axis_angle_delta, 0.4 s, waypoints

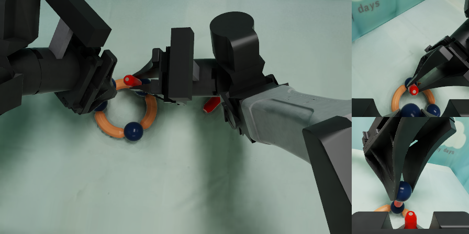R 308 71 55, 0 97 -24, 98 5 19, 14. L 282 117 97, 43 -56 -71, -70 -70 13, 30. Camera 85 -15 649, 28 3 -96, 9 -100 0

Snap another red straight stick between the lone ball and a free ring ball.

right position: 0.1 -0.1 0.1; rotation: -0.63 0.53 -0.56 1.1; gripper: 0.0
left position: 0.0 0.0 0.0; gripper: 0.0
